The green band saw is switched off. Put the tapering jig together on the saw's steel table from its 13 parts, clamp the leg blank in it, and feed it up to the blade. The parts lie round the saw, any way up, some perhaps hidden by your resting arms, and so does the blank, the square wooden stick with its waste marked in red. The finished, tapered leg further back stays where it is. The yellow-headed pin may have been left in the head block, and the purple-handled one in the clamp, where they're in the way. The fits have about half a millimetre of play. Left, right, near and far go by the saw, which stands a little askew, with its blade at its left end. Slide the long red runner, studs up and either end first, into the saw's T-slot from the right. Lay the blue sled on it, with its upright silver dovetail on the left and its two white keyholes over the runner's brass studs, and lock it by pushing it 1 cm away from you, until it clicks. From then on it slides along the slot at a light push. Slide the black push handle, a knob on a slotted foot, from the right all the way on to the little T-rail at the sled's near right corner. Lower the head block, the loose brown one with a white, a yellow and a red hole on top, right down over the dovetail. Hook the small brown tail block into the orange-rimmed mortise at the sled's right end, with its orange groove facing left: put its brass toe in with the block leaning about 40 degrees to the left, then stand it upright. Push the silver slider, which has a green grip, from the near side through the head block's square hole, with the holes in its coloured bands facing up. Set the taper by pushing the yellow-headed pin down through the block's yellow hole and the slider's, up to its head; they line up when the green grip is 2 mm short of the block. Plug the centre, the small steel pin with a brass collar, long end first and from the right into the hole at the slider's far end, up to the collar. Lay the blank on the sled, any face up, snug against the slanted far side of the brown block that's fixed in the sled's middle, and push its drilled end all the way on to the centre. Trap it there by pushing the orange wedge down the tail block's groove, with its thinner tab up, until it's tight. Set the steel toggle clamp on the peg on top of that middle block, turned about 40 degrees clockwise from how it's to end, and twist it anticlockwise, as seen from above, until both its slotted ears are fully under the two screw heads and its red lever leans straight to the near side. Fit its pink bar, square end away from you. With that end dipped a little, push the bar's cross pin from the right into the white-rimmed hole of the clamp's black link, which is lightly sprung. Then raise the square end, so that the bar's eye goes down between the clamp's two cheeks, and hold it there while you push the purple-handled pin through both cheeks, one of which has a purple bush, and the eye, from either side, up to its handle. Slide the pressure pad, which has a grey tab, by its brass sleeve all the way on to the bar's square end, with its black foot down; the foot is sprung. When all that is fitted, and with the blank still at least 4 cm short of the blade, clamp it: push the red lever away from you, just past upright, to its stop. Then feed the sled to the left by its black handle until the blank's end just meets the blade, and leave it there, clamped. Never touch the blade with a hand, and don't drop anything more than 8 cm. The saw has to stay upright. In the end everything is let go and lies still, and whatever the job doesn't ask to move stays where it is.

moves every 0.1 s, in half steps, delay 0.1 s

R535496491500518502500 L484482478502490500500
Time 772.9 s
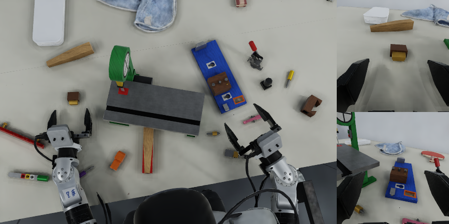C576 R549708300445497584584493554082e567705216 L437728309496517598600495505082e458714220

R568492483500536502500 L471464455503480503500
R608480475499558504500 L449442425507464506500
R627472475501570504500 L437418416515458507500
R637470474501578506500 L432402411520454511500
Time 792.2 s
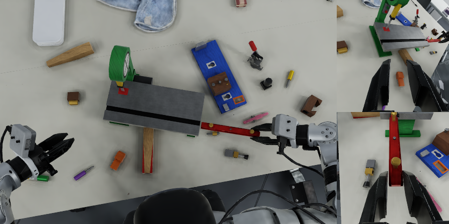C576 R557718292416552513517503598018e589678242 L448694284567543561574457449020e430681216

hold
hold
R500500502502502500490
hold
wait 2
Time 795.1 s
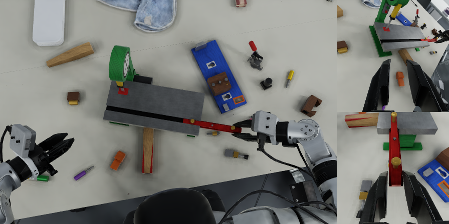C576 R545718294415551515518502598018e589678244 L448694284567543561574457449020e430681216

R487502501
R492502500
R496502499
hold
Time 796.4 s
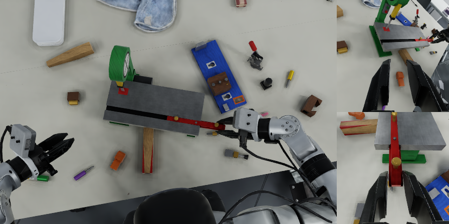C576 R534718296416552515518501598018e587680248 L448694284567543561574457449020e430681216

R470502504
R479502501
R484502500
R484500500
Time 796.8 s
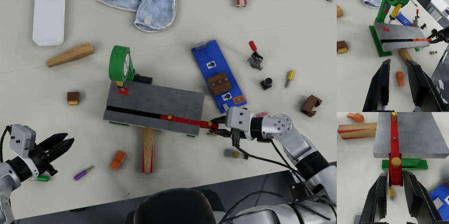C576 R531718297416552515518501598018e586681249 L448694284567543561574457449020e430681216

R481500502
R479500501
R479500501
R485500501
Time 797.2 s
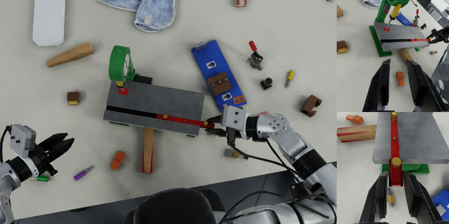C576 R528718297416552515518502598018e586682250 L448694284567543561574457449020e430681216

R492500500
hold
hold
R496500499500500502518
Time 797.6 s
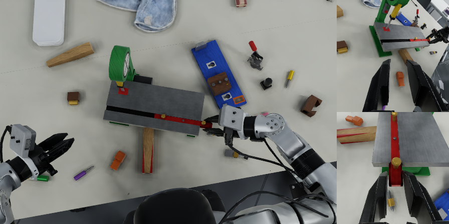C576 R527718297416552515518502598018e586682250 L448694284567543561574457449020e430681216

R496500499500500502518
R498500500500500500511
hold
hold
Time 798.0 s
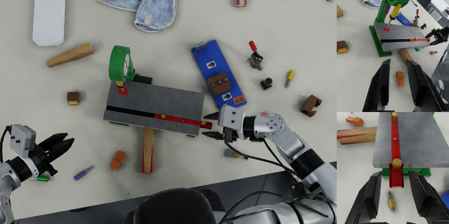C576 R527718297416552514518502598035e586682250 L448694284567543561574457449020e430681216

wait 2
R511494498
R519488496
R528482496
R525476498
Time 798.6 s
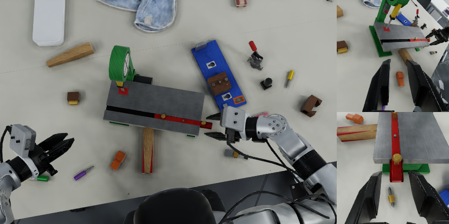C576 R529717296416553514518501598035e587680249 L448694284567543561574457449020e430681216

R537464510501512506500
R546452523503524507500
R544448551506544512500
R537448574509558514500
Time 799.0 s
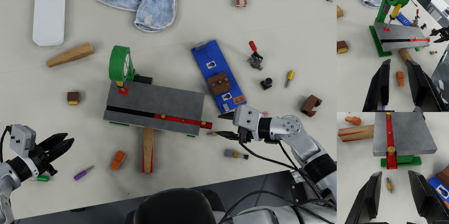C576 R537712299418552525530502595035e589676246 L448694284567543561574457449020e430681216

R531472581509568514500
R531496579504570511500
R525522571500570508518
R523542563495570505518
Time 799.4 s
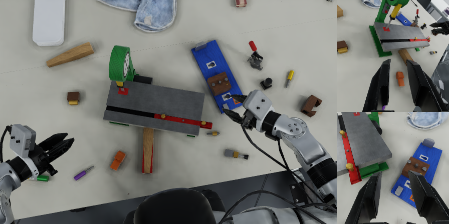C576 R542709313433544560567500575043e588678245 L448694284567543561574457449020e430681216

R512560546488566499519
R502568537487562495511
R494562525488548491506
R492556517488536491500
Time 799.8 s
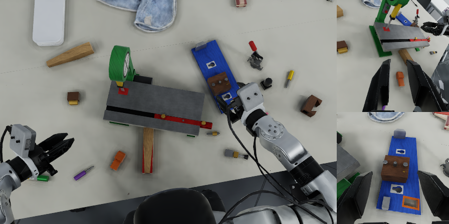C576 R542718321460546579590503544062e585687247 L448694284567543561574457449020e430681216

R499536506490518491500
R502520498493508496500
R507510495
R504504499
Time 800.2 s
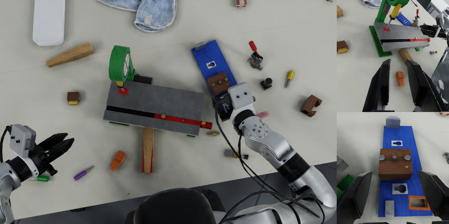C576 R542722321467551580593502537063e582691250 L448694284567543561574457449020e430681216

R502502498
hold
hold
hold
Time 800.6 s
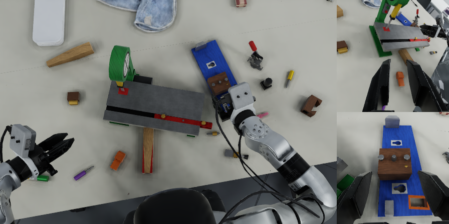C576 R542723321467551580593502537063e582691250 L448694284567543561574457449020e430681216

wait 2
R495506511
R491510521
R490514524
R495514515
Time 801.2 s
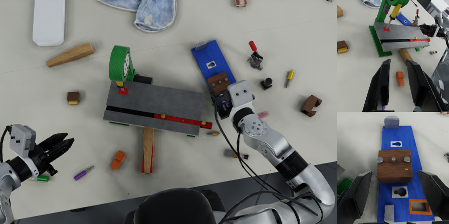C576 R541724324467551580593503536063e581692251 L448694284567543561574457449020e430681216

R495512513
R493508513
R491506512
R493508513
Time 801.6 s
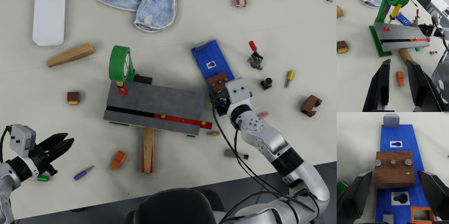C576 R540726326468552579593503536063e579693253 L448694284567543561574457449020e430681216

R491508514
R491506514
R494504509502496498460
R495500505502496498460
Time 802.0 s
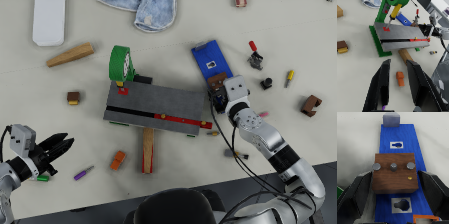C576 R540727327467552579593503537051e578694255 L448694284567543561574457449020e430681216

R497498503502498498460
R497498503502500498460
R497498503502500498460
R497498503
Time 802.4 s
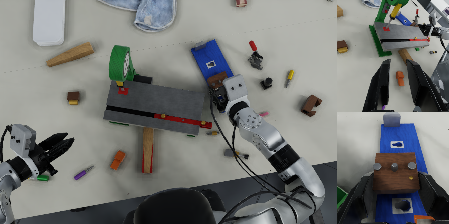C576 R539727327467551579593502537051e578694255 L448694284567543561574457449020e430681216

hold
hold
hold
hold
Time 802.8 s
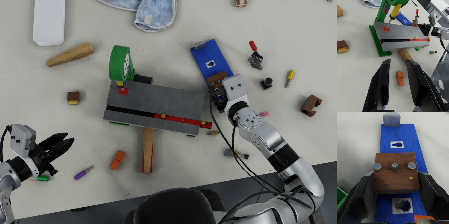C576 R539727328467551579593502537051e578694255 L448694284567543561574457449020e430681216

R498490500
R500482500
R498474500
R498466502
R504442499503496505490
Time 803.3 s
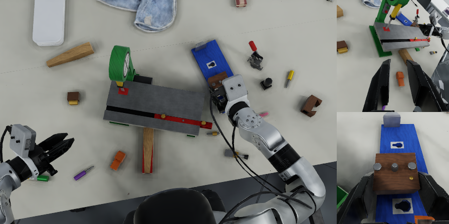C576 R539725327468553579593500537051e579692255 L448694284567543561574457449020e430681216

R512422492505492507490
R495398478506474510490
R467388466508458512490
R437390451508442510490
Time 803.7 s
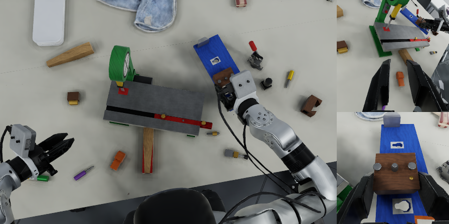C576 R540711325458550576587500549051e583684254 L448694284567543561574457449020e430681216

R423400440506434510490
R421424425503428505490
R426440420502426502490
R434468411498426500490
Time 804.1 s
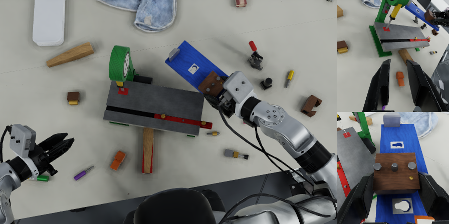C576 R527698313429548551559502580051e586675254 L448694284567543561574457449020e430681216

R445492410497428495490
R459526419495444493490
R468542435497458493490
R475544457498474498490
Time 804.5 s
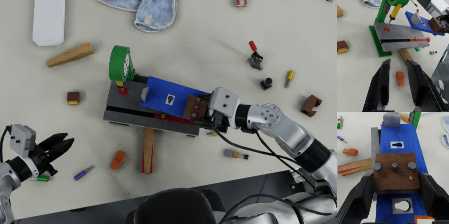C576 R518700300417552522527503596051e585674255 L448694284567543561574457449020e430681216

R480534471500482500490
R489516485502492500490
R495502493
R497496497
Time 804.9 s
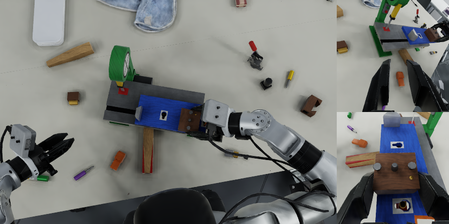C576 R516705296416552516520503598051e585677256 L448694284567543561574457449020e430681216

R498496500
hold
R500496500
hold
hold
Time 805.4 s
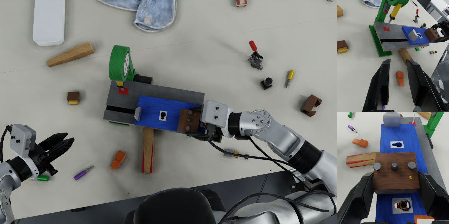C576 R516705296416552516520502598051e585677256 L448694284567543561575457449020e430681216

hold
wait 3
R500502500
R500506500
R500508502
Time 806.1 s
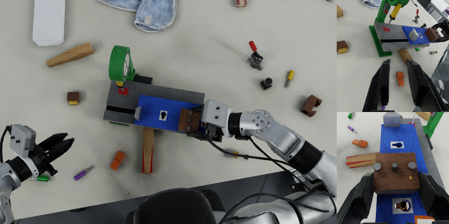C576 R516705296416552516520502598051e585677256 L448694284567543561575457449020e430681216

R498510500
R498508500
R498504500
hold
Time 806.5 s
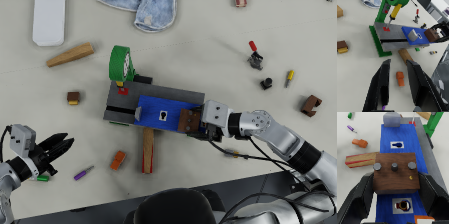C576 R516706296416552516521503598051e585677256 L448694284567543561575457449020e430681216

hold
hold
hold
hold
hold
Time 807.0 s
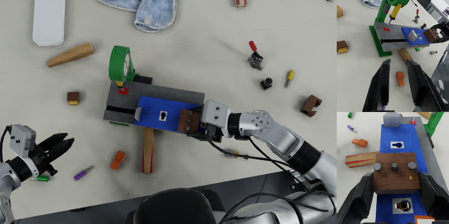C576 R516706296416552516520503598051e585678256 L448694284567543561575457449020e430681216

hold
R500502500
R500506500
R500508500
R500512500
R502512500
R502514500
